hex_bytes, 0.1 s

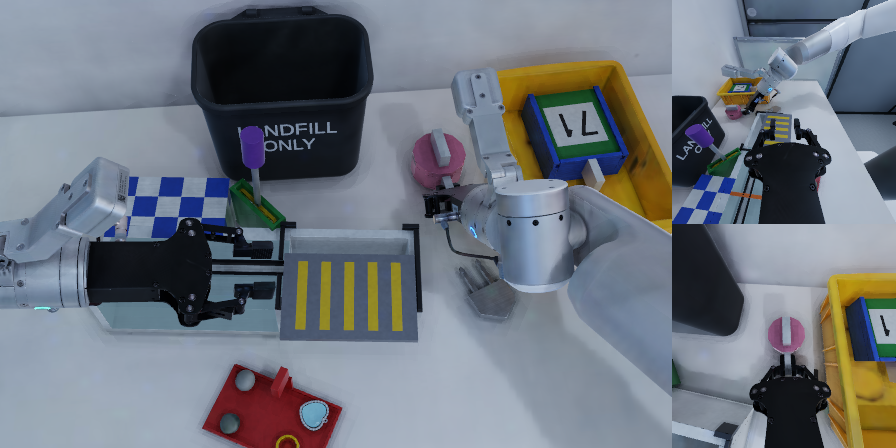R 135 723 472, -13 74 66, 98 0 19, 10. L -69 552 282, 98 19 10, 11 -2 -99, 31. Camera 744, 0 86 51, 100 0 0

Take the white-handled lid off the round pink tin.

8757F477E81D8037D2FFF80280180C8008008008AD
